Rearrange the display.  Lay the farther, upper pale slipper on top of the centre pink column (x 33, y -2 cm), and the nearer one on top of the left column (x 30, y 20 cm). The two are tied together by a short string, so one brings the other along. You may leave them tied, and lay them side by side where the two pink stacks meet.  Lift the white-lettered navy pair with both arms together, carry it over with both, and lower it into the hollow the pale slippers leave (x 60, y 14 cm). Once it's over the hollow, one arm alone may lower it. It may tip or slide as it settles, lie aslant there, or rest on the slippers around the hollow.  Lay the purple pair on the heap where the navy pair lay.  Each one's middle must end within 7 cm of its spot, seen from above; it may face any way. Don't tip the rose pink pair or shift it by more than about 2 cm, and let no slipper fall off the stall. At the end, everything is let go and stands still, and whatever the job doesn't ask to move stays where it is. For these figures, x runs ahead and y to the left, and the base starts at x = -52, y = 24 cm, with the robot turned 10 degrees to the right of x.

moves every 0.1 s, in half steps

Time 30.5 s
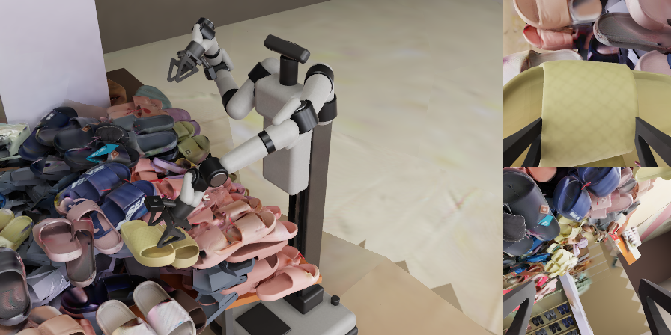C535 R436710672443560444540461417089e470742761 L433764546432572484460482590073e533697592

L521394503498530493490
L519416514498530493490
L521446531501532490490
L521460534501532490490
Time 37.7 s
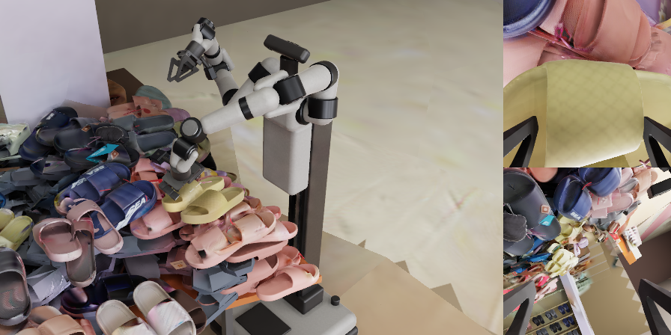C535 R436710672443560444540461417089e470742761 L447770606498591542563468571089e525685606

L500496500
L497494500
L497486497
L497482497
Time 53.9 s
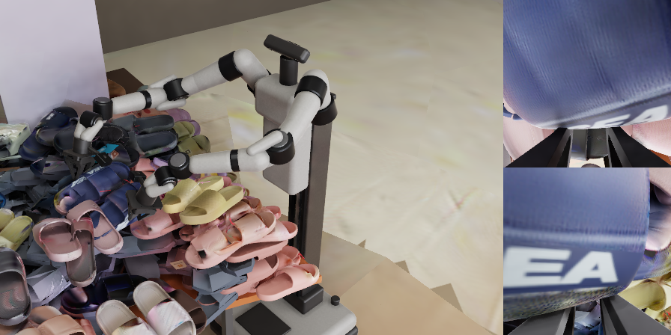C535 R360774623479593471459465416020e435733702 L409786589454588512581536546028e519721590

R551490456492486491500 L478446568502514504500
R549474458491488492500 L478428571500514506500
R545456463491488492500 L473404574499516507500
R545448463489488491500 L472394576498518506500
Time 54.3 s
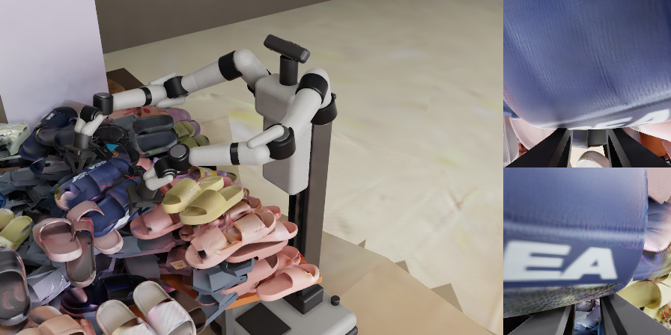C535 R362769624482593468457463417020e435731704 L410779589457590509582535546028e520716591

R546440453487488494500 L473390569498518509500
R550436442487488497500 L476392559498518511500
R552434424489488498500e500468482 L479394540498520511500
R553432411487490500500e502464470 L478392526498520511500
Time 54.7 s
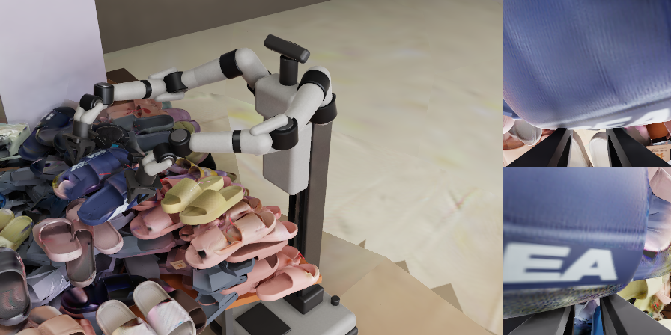C535 R363758621481592465456460420020e435727704 L411766585457590506583537542028e522709591

R554434404486490501500 L474400518498520514500
R556442401487488500500 L477410515498520514500
R555460411490486499500 L478432529498520511500
R552472424493486499500 L474444543499518510500
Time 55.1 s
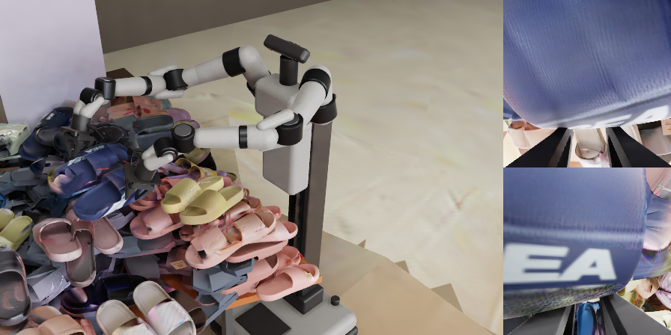C535 R365749613478589460456455423020e435723700 L412756576454589503582541540028e524706590

R547486443496488499500 L469454561502518510500
R546492450497488497500 L470460569503518508500
R547496451497486497500e503492484 L470464572503518508500
R547496451497484497500 L467462572503518508500
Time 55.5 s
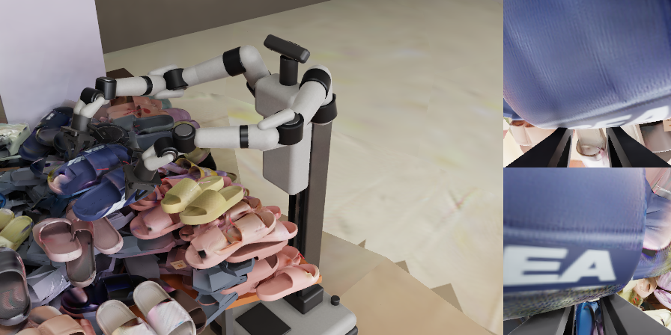C535 R365748612477589461455455423020e435722699 L413756575454589503582541540028e525705590

R546494450495484496500 L467462572503518508500
R545494451495486496500 L467462575503518508500
R546494453495486496500 L467464575503518508500
R546494453495484496500 L469464573503518508500
R547494451495484496500 L469464573503518508500
R547494451495484496500 L469464573503518508500
R547494451494486498500 L467464575503518508500
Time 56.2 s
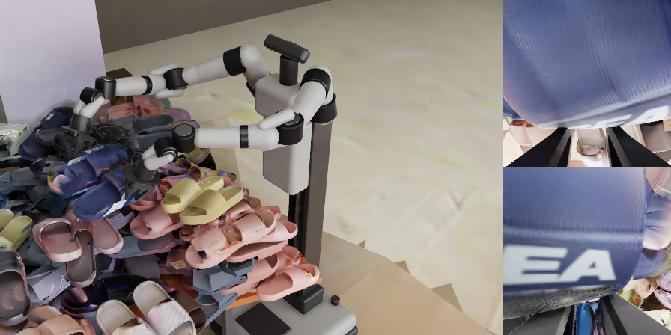C535 R365748612477589461455455423020e435722699 L413756575454589503582541540028e525705590

R547494451495486496500 L467464575503518508500
R546494453495484496500 L469464573503518508500
R546496453495484496500 L469464573503518508500
R546496453495484496500 L467464575503518508500
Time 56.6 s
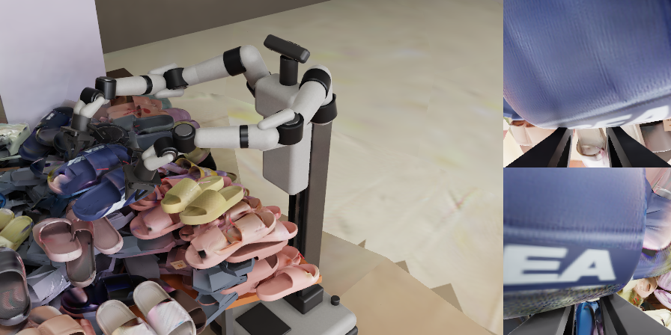C535 R365748612477589461455455423020e435722699 L413756575454589503582541540028e525705590

R552496442494484498500 L474464564502518510500
R559496432494484498500 L480466554502518510500
R575496406493486499500 L494468532501518511500
R587498390493486502500 L504472514500518513500
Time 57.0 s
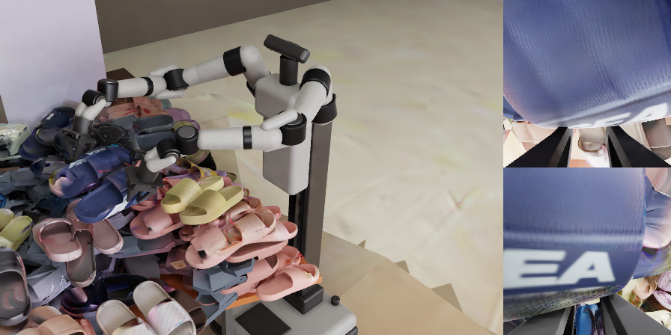C535 R368749607476589460454454424020e436722698 L416755570453588503582543538028e528705589

R593494382492482503500 L509476505498516514500
R594492383492482503500 L508476506500516513500
R589492392492484503500 L503476515500518513500
R591492394490484502500 L501478514500518513500
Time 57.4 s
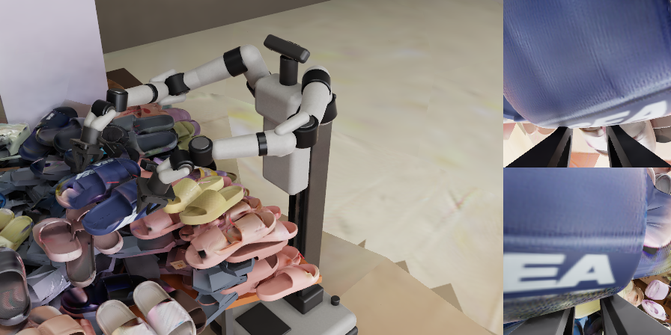C535 R376750594474587458457451425020e437724692 L424756558450587500580546537028e535705586

R592492392490484502500 L500476513500518513500
R593490395492484503500 L497476513500518513500
R595488392492484503500 L495472509500518513500
R596488390492484503500 L495472506498518514500
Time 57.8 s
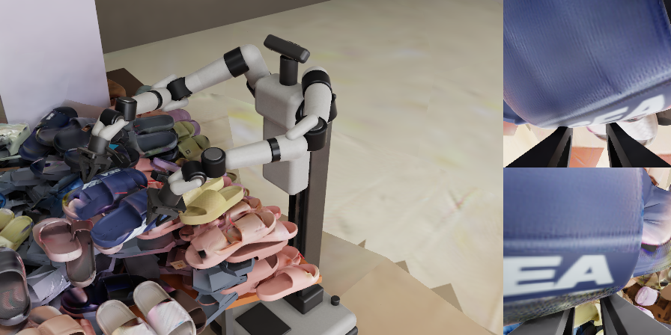C535 R383750582471585456459447426020e439725685 L432758547449586498580549535028e541706584

R595490395493484502500 L492472509498516514500
R598496397493486502500 L489478509501516514500
R597500399492486503500 L488480508500518516500
R593500406493484502500 L480480517501518514500
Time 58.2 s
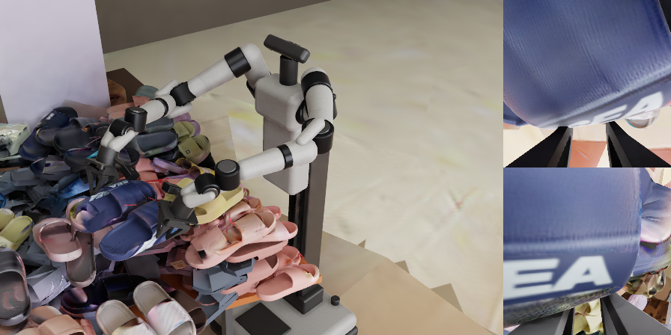C535 R390752570468583454460444427020e442726677 L440760536447585495579551534028e545708582

R591512412494486500500 L477494520503518515500
R590522414496488502500 L473504522503520515500
R586520424496486502500 L468502531504520514500
R585528428497486500500 L464510535504518514500
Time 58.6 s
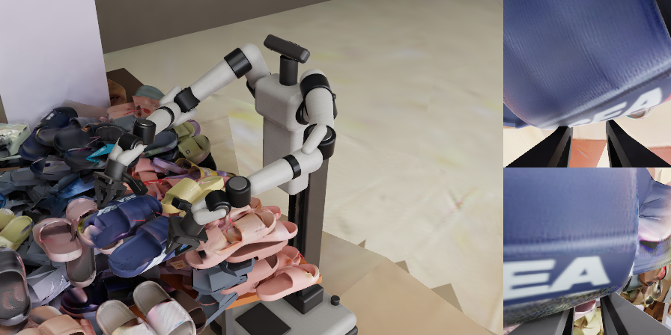C535 R396757562466582453461443428020e445728670 L446767528446584495578553533028e546712581

R580538432497488500500 L457514534504520517500
R579532439498486499500 L453508542505520515500
R577538445497486497500 L450516549505518512500
R567542447496488499500 L443518551505520515500
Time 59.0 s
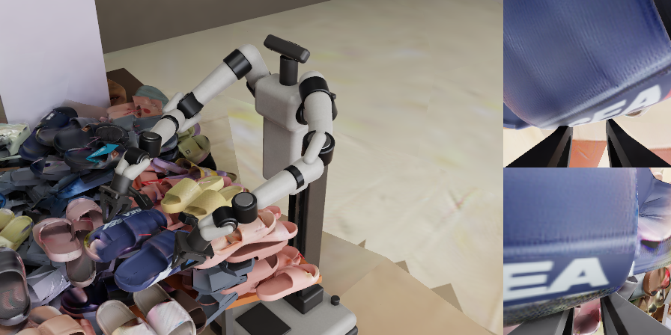C535 R399766557465581454462442428020e448731666 L450776524444583496578554532028e545717580

R567552450497488497500 L439526556507518514500
R569558454500486494500 L438532560506516511500
R562528459498486496500 L431502565505518512500
R562518459495484496500 L427492566505518512500
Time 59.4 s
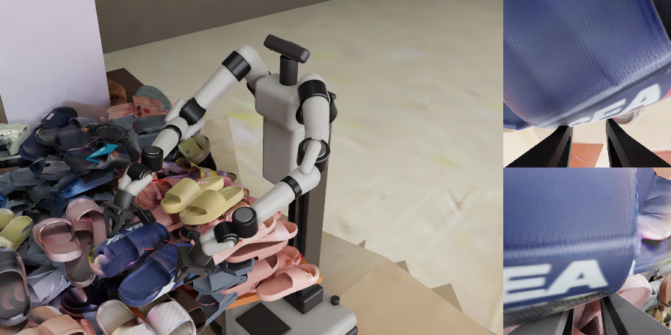C535 R399777557465583456460444427020e450734663 L451787523446584497579552532028e542723580

R563518454495484496500 L427492564504518514500
R565526456497484495500 L428500565505518512500
R568512455497484495500 L430490569507518514500
R566500454493484496500 L427478566505518515500
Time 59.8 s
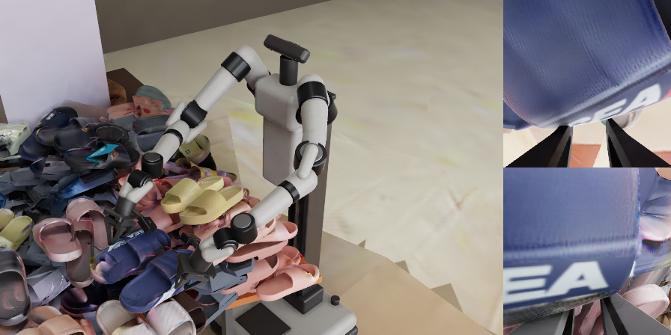C535 R400784557466583457460445426020e451736662 L451792523447585497580551533028e540725580

R566496451493484496500 L425476565505518515500
R567500453494484495500 L427480566505518515500
R567500453494484495500 L426482568505518515500
R566496451493484496500 L424478567505518515500
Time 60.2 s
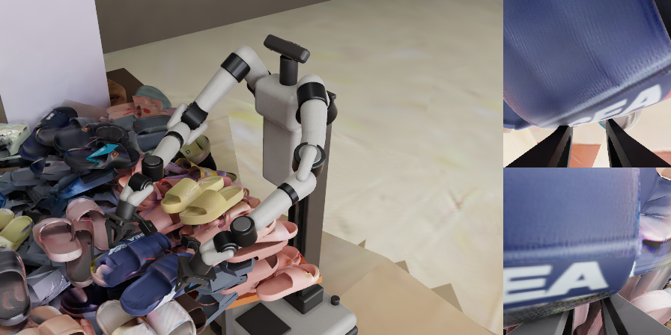C535 R400787557466583457460445427020e452737662 L451795523448585497580550533028e539727580

R566490451493484496500 L424472569505518515500
R566490451494484495500 L424472569505518515500
R567492450494484495500 L424476569505518515500
R569492451493484496500 L424478569505518515500
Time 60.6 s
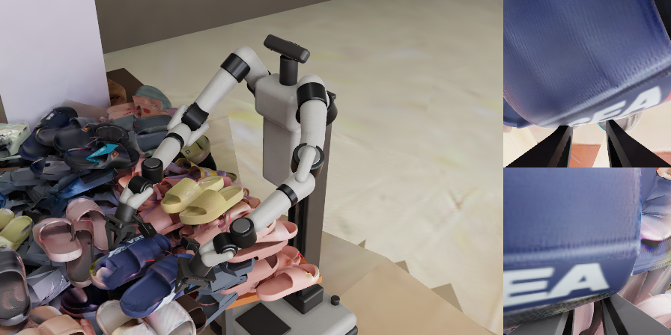C535 R399789557466584457459446427020e453738661 L450796523447585496580551533028e539727580

R570486449493484496500 L427474569507518514500
R570482449493482496500 L427470569507518514500
R569480451494482498500 L426468571507518514500
R570480449494482498500 L426468571507518514500
R570480449494482498500 L426468571507518514500
R570480449493484496500 L426468571507518514500
R570480449493484496500 L426468571507518514500
R570480449493484496500 L426468571507518514500
R570478449493484496500 L426468571507518514500
R570478449493484496500 L426468571507518514500
R568478448493482496500 L426468571507518514500
R568478448493482496500 L426468571507518514500
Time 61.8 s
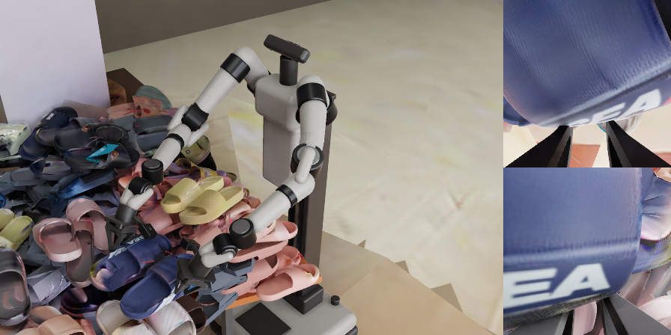C535 R399790557466584457459446427020e453738661 L450797523447585496580551533028e538728580

R565478453493482496500 L430470566507518514500
R561476457493484496500 L434470562507518514500
R552476468493484496500 L441470550505520512500
R541480480495484496500 L450474539505518512500
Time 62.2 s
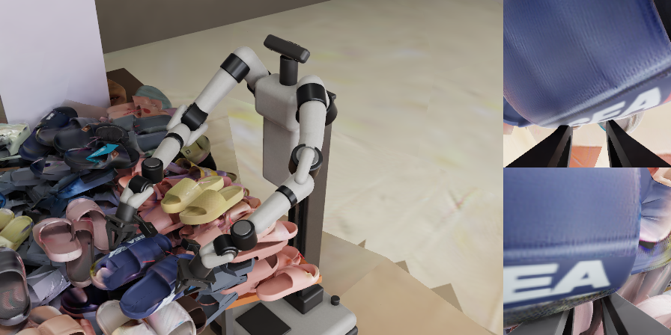C535 R400789557467583455461444427020e451739663 L450796522446584498580552532028e537728581

R528480495495486496500 L461474530504516514500
R516478509497488497500 L476476519502514513500
R514466517498492499500 L490466512498510511500
R511458528 L501458508492506512500
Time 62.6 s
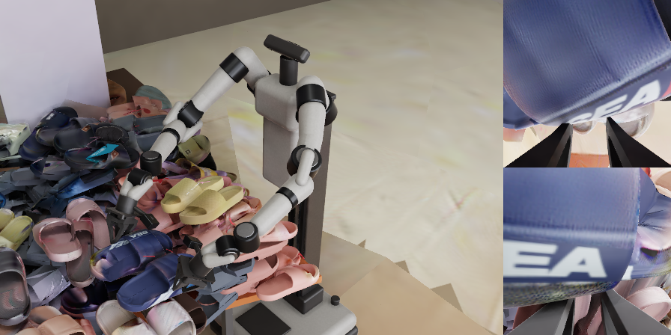C535 R401784560470582451464443426020e447739670 L449793523441581501578557527028e538728580

R512442535 L512440508490502515500
R513428537 L522428508487500515500
R512416545501500498500 L535422512491492513500
R510418556503504497500 L550422509498484511500
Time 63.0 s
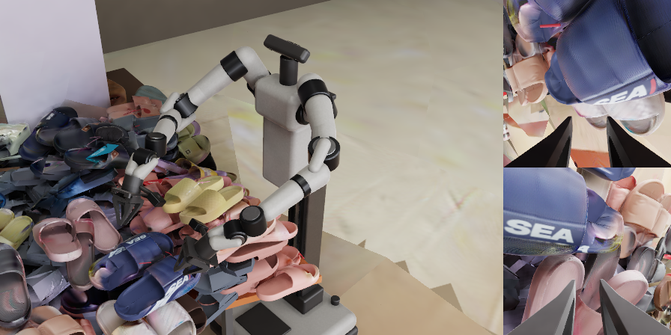C535 R407769566473582450464443426020e442736680 L452780528432573497571566524029e552719580

R507432580507510492500 L562422517508476507500
R518442592510512488500 L563420525516472506500
R524454610516518482500 L562416532519470506500
R528462624517522477500 L566418531519468506500
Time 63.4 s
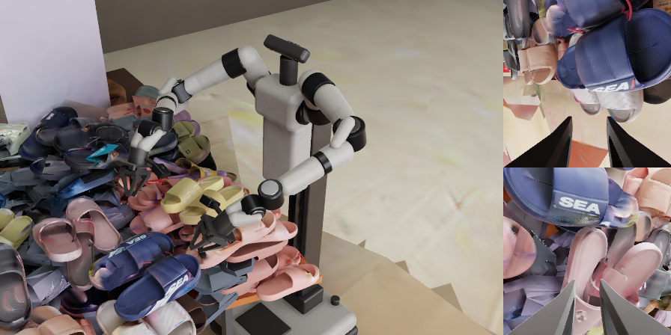C535 R412758585478588458452453426020e437729694 L462765535430571492561565544029e568706584

R528468630517522475500 L559428530519472506500
R527468631517522475500 L553438524517474504500
R527468631515522476500 L540458518511482502500
R529468628514522478500 L528472514507488501500
